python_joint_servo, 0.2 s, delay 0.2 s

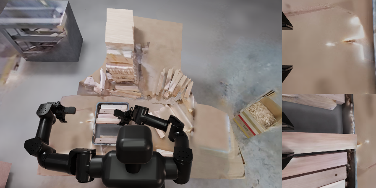R joints -47 -12 80 -83 -27 45 28, 394 148 73, 1 59 -81, 100 -3 0, 41. L joints -19 68 -28 -69 -17 -11 -77, 393 560 132, -1 -5 -100, -100 1 1, 64. Camera -89 -27 1428, 48 0 -88, 2 -100 1
right.servo_j([-0.827, -0.209, 1.394, -1.457, -0.473, 0.777, 0.488])
right.gripper.move(0.041)
left.servo_j([-0.329, 1.195, -0.487, -1.196, -0.295, -0.198, -1.341])
left.gripper.move(0.064)

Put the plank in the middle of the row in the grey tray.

right.servo_j([-0.831, -0.203, 1.396, -1.450, -0.470, 0.770, 0.488])
right.gripper.move(0.027)
left.gripper.move(0.065)
